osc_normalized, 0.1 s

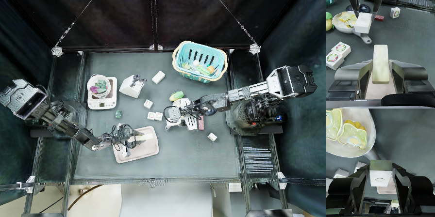R -28 -113 72, -9 44 -89, -98 -21 -1, 37. L -116 61 101, 18 -88 -44, -97 -24 8, 24. Camera -271 -30 1015, 31 -1 -95, -1 -100 0

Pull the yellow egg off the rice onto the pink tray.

[0.134, 0.031, 0.016, -0.007, -0.008, -0.020, 1.00, -0.022, 0.073, -0.060, 0.009, -0.029, -0.007, 1.00]
